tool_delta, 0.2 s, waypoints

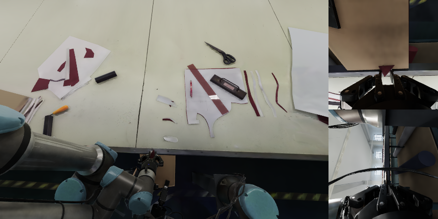R 4 800 -93, 33 0 94, 1 100 0, 5. L -79 782 54, 4 81 58, -100 0 7, 29. Camera 794, -1 92 39, 100 1 0

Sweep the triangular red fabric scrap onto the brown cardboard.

R500500500500500500495 L516499491500510500499
